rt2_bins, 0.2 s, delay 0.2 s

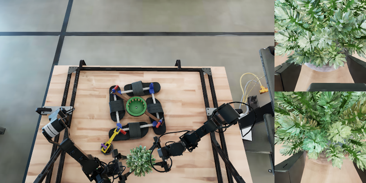R -217 -51 61, -29 88 -38, 95 31 0, 58. L -247 42 62, 27 -89 -38, -95 -30 1, 59. Camera -294 14 1054, 43 0 -90, 1 -100 0

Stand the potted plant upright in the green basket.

0 147 130 146 127 128 126 69 148 130 146 129 128 126 69
